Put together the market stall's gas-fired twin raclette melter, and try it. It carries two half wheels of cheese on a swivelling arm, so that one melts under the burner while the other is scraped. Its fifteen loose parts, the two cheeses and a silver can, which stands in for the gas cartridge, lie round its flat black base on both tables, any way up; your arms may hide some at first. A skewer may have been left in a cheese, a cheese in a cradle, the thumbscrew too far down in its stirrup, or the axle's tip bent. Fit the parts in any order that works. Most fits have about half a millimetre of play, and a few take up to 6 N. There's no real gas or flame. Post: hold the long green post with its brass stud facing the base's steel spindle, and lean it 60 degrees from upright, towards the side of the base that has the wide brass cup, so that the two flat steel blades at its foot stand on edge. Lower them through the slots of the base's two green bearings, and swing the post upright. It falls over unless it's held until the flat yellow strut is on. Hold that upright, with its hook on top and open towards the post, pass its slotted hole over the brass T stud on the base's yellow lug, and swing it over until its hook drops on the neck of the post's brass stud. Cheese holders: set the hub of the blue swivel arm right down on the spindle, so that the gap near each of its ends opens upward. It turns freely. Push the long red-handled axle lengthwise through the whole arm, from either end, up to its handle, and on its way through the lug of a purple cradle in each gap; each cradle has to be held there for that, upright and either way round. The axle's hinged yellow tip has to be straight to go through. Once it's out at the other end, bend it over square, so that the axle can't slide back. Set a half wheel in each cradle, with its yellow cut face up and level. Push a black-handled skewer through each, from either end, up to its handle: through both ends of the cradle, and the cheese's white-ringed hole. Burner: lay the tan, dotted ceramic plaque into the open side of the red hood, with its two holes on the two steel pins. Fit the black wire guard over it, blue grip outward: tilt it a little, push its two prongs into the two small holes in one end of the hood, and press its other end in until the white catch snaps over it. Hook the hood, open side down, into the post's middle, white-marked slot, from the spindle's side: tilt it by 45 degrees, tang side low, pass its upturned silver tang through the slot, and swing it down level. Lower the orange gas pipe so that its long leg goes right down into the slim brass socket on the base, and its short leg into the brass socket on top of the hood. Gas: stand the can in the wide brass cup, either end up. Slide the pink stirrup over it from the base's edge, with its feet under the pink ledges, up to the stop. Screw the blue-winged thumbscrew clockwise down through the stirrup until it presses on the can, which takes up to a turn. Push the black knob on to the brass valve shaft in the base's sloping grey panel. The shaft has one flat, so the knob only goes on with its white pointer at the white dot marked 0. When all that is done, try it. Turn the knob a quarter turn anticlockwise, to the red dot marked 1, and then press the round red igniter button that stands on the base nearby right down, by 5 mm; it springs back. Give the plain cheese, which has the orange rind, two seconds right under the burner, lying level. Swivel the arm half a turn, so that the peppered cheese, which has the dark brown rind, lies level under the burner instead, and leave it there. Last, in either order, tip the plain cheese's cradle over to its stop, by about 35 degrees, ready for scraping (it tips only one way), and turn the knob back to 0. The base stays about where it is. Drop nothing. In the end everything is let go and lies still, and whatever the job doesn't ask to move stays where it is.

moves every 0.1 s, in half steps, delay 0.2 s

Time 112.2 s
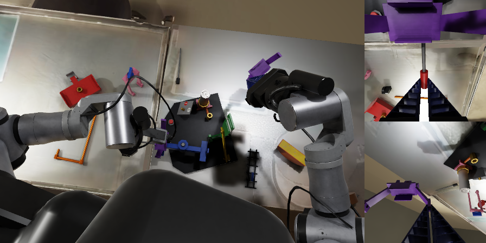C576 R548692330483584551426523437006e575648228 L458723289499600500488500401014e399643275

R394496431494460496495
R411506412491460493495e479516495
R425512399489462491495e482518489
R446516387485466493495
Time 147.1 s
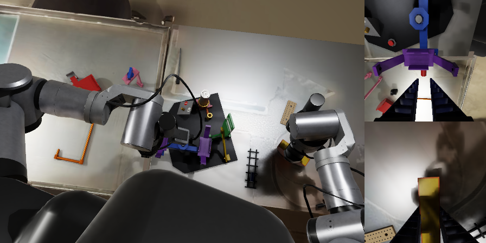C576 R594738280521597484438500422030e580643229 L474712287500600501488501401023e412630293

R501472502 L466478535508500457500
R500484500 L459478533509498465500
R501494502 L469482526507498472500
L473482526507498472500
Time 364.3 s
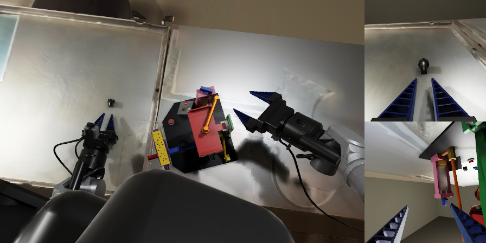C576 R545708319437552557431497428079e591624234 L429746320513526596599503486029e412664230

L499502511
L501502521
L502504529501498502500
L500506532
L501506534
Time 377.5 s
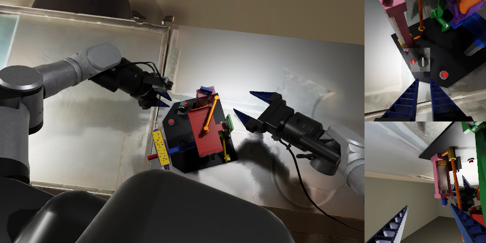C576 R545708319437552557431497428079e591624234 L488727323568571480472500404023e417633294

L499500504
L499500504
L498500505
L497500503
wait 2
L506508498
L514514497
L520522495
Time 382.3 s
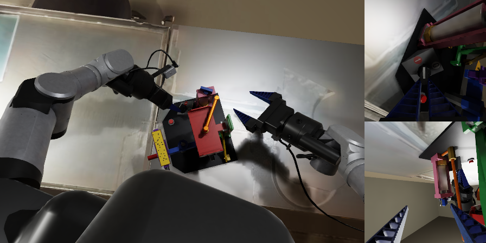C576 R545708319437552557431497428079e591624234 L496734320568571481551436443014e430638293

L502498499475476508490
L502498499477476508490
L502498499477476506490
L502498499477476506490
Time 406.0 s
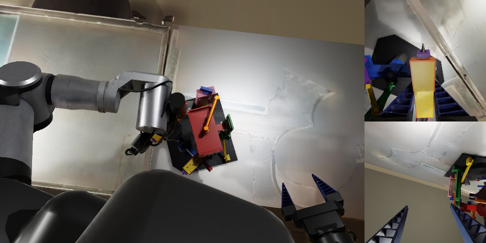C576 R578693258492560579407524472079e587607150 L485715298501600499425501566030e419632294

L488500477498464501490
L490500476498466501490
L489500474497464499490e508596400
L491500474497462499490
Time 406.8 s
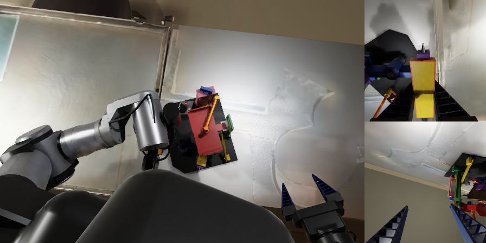C576 R578693258492560579407524472079e587607150 L481715289501600500402501519030e420658268

L501502496
L501502496
L501502496
L501502496
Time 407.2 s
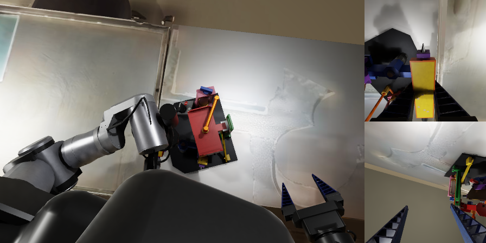C576 R578693258492560579407524472079e587607150 L481715288503600500401503514030e421661263

L501502496
L501502496
L501502496
L501502489496490499490
L500506487494484494490
L501506489494490496490
L502506493
L500506494
L500506494
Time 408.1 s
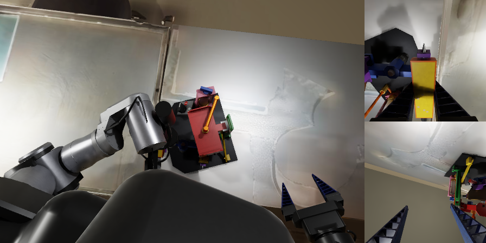C576 R578693258492560579407524472079e587607150 L481715288505600498400505507030e421662260

L502506493
L502506493
L500506494
L500506494
L502506493
L502506493497500499518
L500506494497500499518
L500506494498500501515
L492506494
L490506495
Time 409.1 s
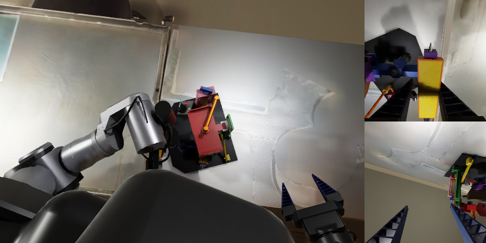C576 R578693258492560579407524472079e587607150 L482715287507600498401507507044e421662260

L490506495
L490506495
L490498495499508503500
L488492496499516503500
L491476499501534502500
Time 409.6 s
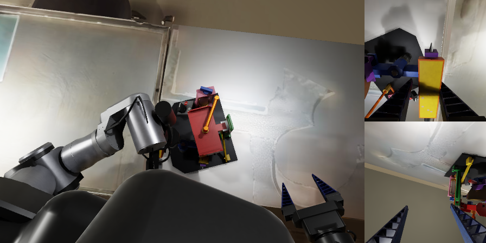C576 R578693258492560579407524472079e587607150 L482715287507600498401507508046e421662261

L501460502504552499500
L500458506506558498500
L501458504505558496500
L501472504505558496500
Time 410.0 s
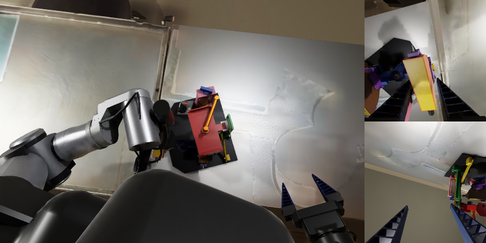C576 R578693258492560579407524472079e587607150 L480710287505600496407506536048e417657268

L503486501506558498500e477452555
L502492499504558499500e476444559
L501494502504560501500
L501496502504558499500
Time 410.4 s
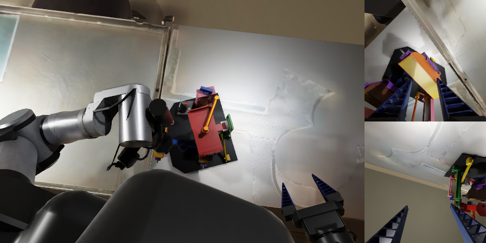C576 R578693258492560579407524472079e587607150 L480705287505600496431506573048e413649278

L501498502504556499500e489450542
L499498503504556501500e492444545
L497498503504558501500
L499500503502556499500
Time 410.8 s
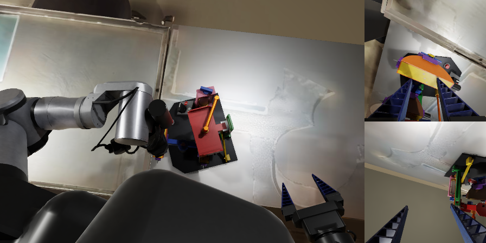C576 R578693258492560579407524472079e587607150 L481704287505600497470504595048e410641285

L499500503503556501500
L499498503503556501500e505464526
L500498500502556499500e505464526
L498498505504558501500
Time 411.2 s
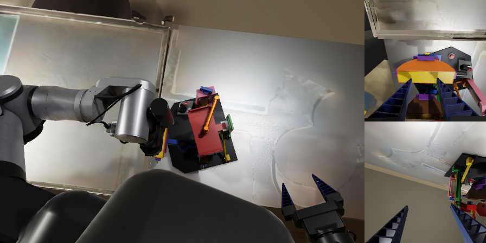C576 R578693258492560579407524472079e587607150 L481704287503600497508502600048e411635290

L499498503503558501500
L499498503502556499500
L499498503502556499500
L498498501503556501500
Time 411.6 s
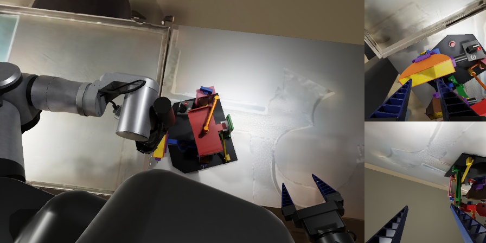C576 R578693258492560579407524472079e587607150 L481704287503600498556501583048e412629294

L501498502503556501500
L501498502500556500500
L501498502500556500500
L501498502502556499500
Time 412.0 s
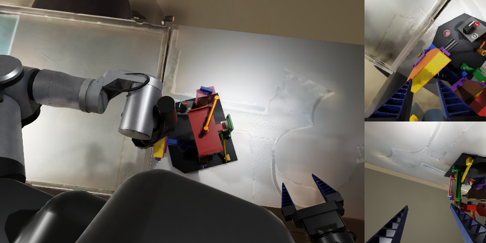C576 R578693258492560579407524472079e587607150 L481703287501600498586500551048e414626296

L500498500502556499500
L500498500500550500500
L501500502501546502500
L501500502501532502500
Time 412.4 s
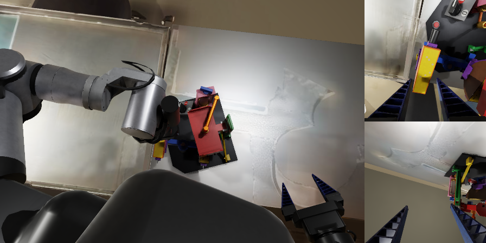C576 R578693258492560579407524472079e587607150 L481703287501600498599499511048e416623298

L500500500500520500500
L498500501500508500500
hold
hold
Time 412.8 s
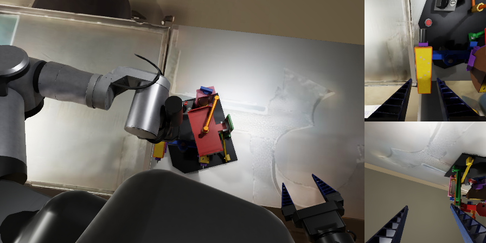C576 R578693258492560579407524472079e587607150 L482703287500600498599499489048e418622299

hold
L498510501500500500493
L499522503503502501493
L499534503
L501538497
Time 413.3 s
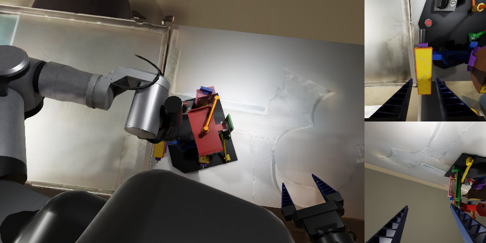C576 R578693258492560579407524472079e587607150 L481704288500600499599500489043e418623299

L497538499501502502500
L497536499
L499530498
L499524498
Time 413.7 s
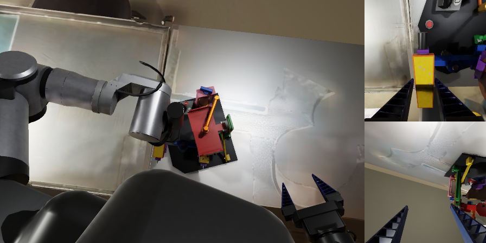C576 R578693258492560579407524472079e587607150 L481711288499600500599501488041e419626298

L500512500
L499504498
hold
hold
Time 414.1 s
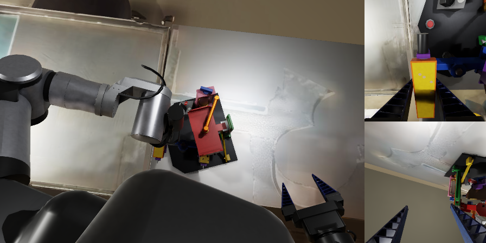C576 R578693258492560579407524472079e587607150 L481715288499600500599501488041e419628297

L502502499500500500460
L502502499500500500460
L500502500500500500470
L500502500500500500470
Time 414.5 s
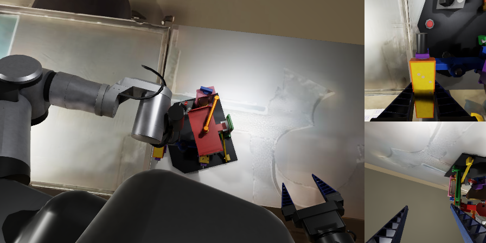C576 R578693258492560579407524472079e587607150 L481715288499600500599501488030e420628297

L500502500500500500470
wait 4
L499500492500490500490
L499500485500480500490
L499500479500470500490
L502500474500464500490
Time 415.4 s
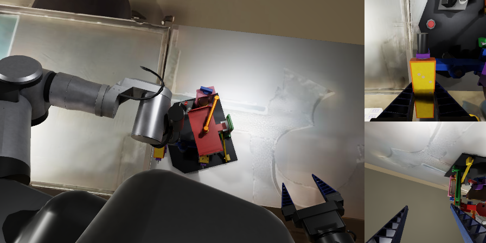C576 R578693258492560579407524472079e587607150 L481715287499600500600501493030e419629297

L504500473500464500490
L505500473500464500490
L505500479500472500490
L504500486499482498490
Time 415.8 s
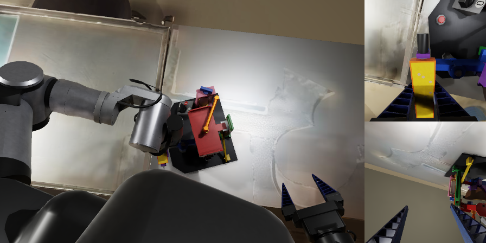C576 R578693258492560579407524472079e587607150 L482715283499600500598501521030e419631295

L501500491499492498490
L501500496
hold
hold
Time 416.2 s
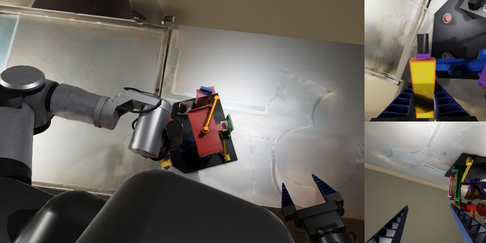C576 R578693258492560579407524472079e587607150 L482715281499600500595501532030e419633294

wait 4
L499500498490500497490
L498500501484500495490
L497500510477498493490
L495500510469498490490
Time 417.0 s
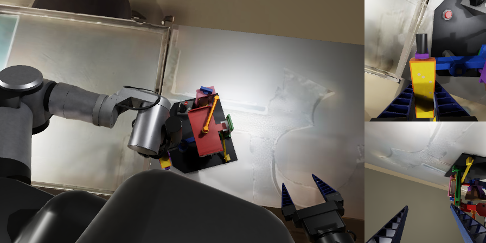C576 R578693258492560579407524472079e587607150 L482715280501600496595501531030e417633294

L496500512469496490490
L496500512469496490490
L496502512469496490490
L496502512470496491490
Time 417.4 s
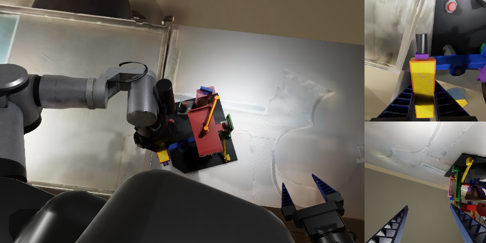C576 R578693258492560579407524472079e587607150 L482715282508596474595500530030e413631294

L496502512472498493490
L497502510475498494490
L496502508482498496490
L498502507486498496490
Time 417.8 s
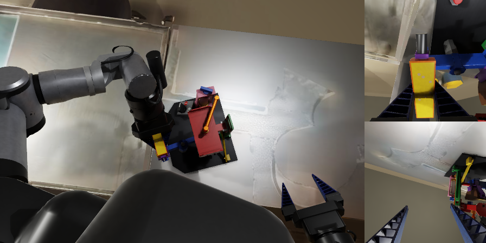C576 R578693258492560579407524472079e587607150 L481715284515587454595500531030e414633293

L499500504493498498490
hold
hold
hold
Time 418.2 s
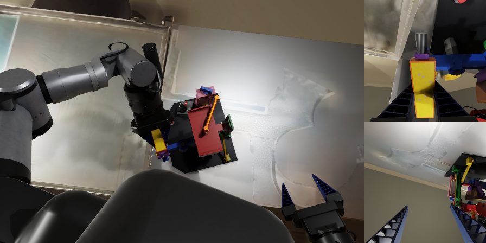C576 R578693258492560579407524472079e587607150 L481715285517583447595501532030e417634293

L498500501500500500514
L498500501500500500509
L500500500500500500507
hold
hold
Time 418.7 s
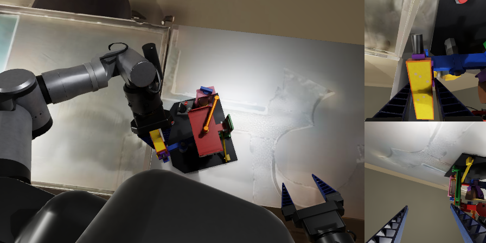C576 R578693258492560579407524472079e587607150 L481715284517583447595501532039e417634293

hold
L499488509
L496478514
L493460528
L490448533502500499500
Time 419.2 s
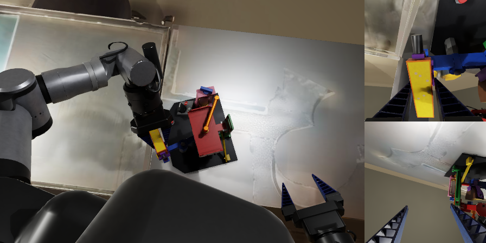C576 R578693258492560579407524472079e587607150 L481715285517583446595501532039e417634293

L497460535518488504500
L503476527530478509500
L508486516539476508500
L510492516545474508500
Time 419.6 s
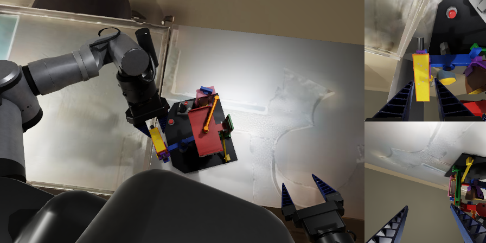C576 R578693258492560579407524472079e587607150 L479707293518588456592502540039e412628295

L510494511547478503500
L510494511548480498500
L510498509549484496500
L510500511551488493500
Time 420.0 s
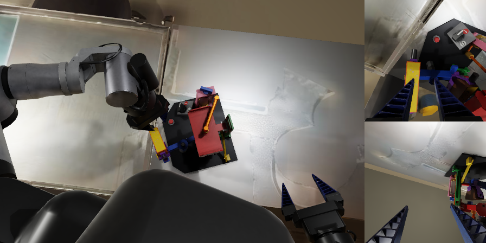C576 R578693258492560579407524472079e587607150 L480706300519598494581488558039e403623293

L508502504537496491500
L508506497526502489500
L506506504524502490500
L504506501523502492500
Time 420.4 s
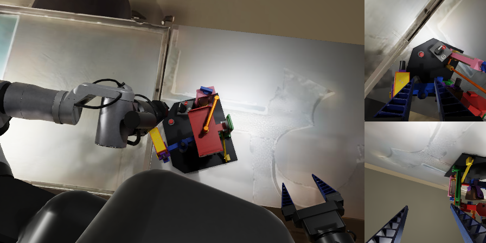C576 R578693258492560579407524472079e587607150 L482706304523593529575464556039e399627289

L510510509532510483500
L510516518540518476500
L501530516532530476500
L502536523524538477500
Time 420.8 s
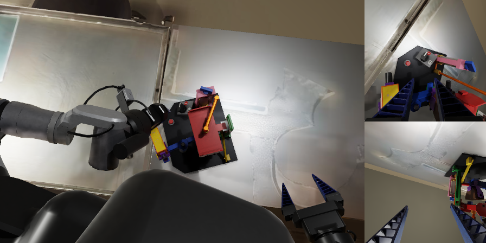C576 R578693258492560579407524472079e587607150 L485706309536579549571442540039e395631282

L494532525512532485500
L492526520502526493500
L500516523502524493500
L500516523502524493500
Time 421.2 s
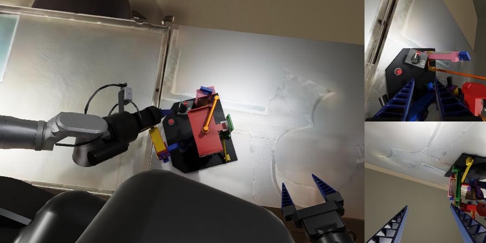C576 R578693258492560579407524472079e587607150 L486712311558565548568428515039e387630275

L501524527494536494500
L503534533486548496500
L500536542483550506500
L500538538477548512500
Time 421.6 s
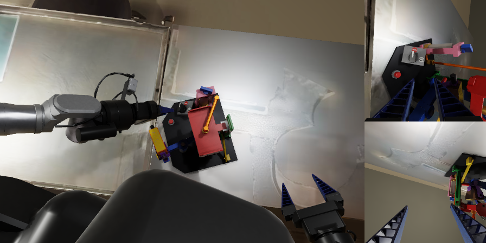C576 R578693258492560579407524472079e587607150 L488716314574562526564423500039e391628281

L500532536479538513500
L497528533482528517500
L497520522487518513500
L499510522494512508500
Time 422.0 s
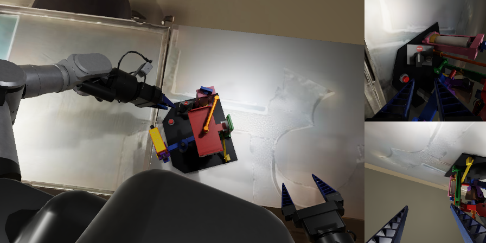C576 R578693258492560579407524472079e587607150 L489724319572568490568427492039e410627294

L496508512498504505500
L499502509
hold
hold
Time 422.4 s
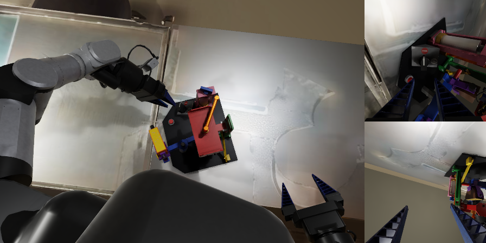C576 R578693258492560579407524472079e587607150 L489726321568571481570430490039e421630297

hold
hold
hold
hold
hold
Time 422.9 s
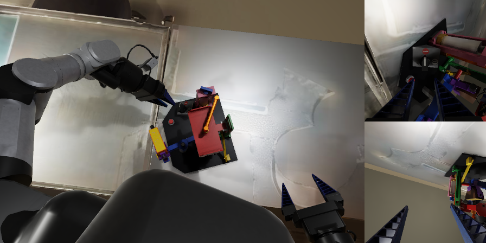C576 R578693258492560579407524472079e587607150 L489726322568571481571430490039e421630297

L508506497500500500485
L515512495498500501485
L521520495498500501492
L520524497
L520524495
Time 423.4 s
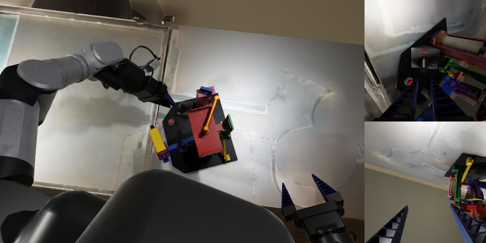C576 R578693258492560579407524472079e587607150 L491727321568571481571430490025e424631296

L520524495
L516518497
L513514500
L507506502
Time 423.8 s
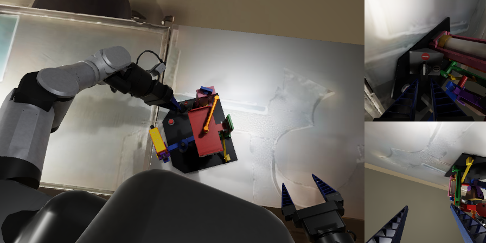C576 R578693258492560579407524472079e587607150 L495732320567571481571430490025e430636294

hold
hold
hold
hold
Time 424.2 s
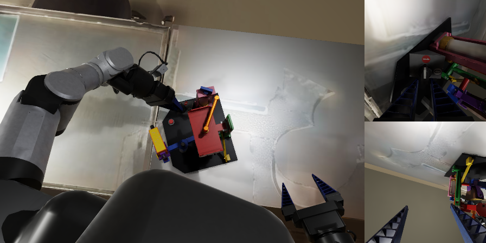C576 R578693258492560579407524472079e587607150 L496734320567571481571430490025e432637293

hold
L500500500499500498475
L500500500500500500475
L499502503500498500486
L498500501500500500486
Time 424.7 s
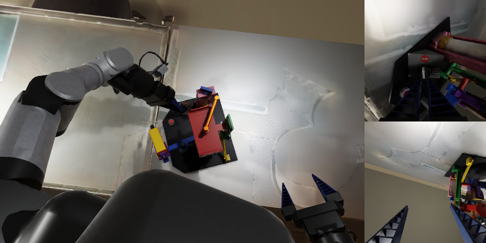C576 R578693258492560579407524472079e587607150 L497733320568571481571430491014e432638293

L498500501500500500487
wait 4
L499502503508506499490
L499502503514514497490
L498502501520520495490
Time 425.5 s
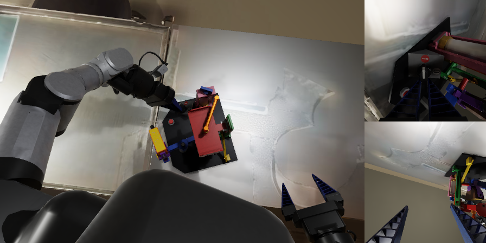C576 R578693258492560579407524472079e587607150 L496734320568571481570430489014e432638293

L499502503523524494490
L498502501523526492490
L498502501523524492490
L499502503523524494490
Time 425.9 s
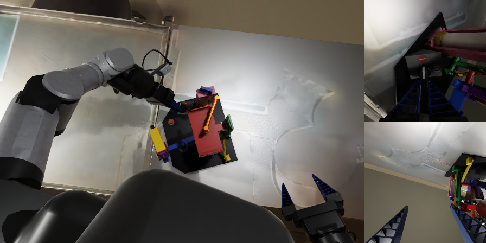C576 R578693258492560579407524472079e587607150 L496734320568571481564430468014e431637294

L498502501525524493490
L498502501525526493490
L498502501523526494490
L499502503523524494490
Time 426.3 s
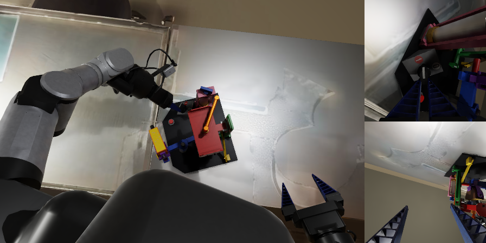C576 R578693258492560579407524472079e587607150 L496734320568571481552435444014e431637293

L499502503525524492490
L499502503525524492490
L499502503523524494490
L499502503523526494490
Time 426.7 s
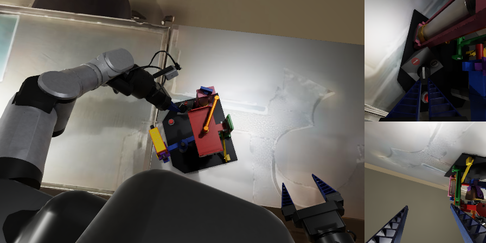C576 R578693258492560579407524472079e587607150 L495735320568571481535445424014e430637293

L499502503525526493490
L499502503525524493490
L499502503523524494490
L499502503523524494490
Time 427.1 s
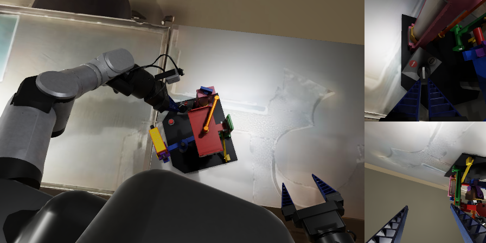C576 R578693258492560579407524472079e587607150 L495735320568571480516459410014e430637293

L499502503523524494490
L501502502525524493490
L501502502525524492490
L501502502523526492490
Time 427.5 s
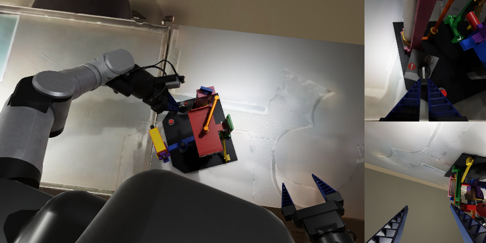C576 R578693258492560579407524472079e587607150 L495735321568571481497476403014e428637293

L499500503523524494490
L499500504523524494490
L501502502525524493490
L501502502518518496490
